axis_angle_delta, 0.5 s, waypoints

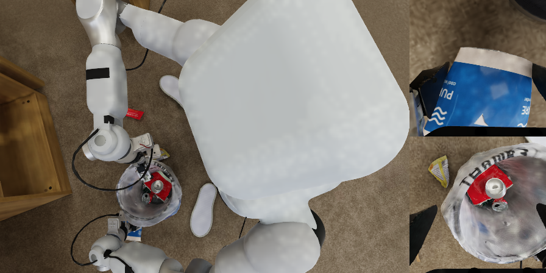R 305 -78 355, -4 19 -98, 3 98 19, 98. L 518 97 77, -7 -16 -98, -92 40 0, 84. Camera 123 37 1180, -7 -17 -98, -93 36 0

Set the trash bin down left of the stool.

right position: 0.6 -1.9 -1.7; rotation: -0.53 -0.04 -0.84 4.2; gripper: 9.8
left position: 0.0 0.1 0.0; gripper: 6.7
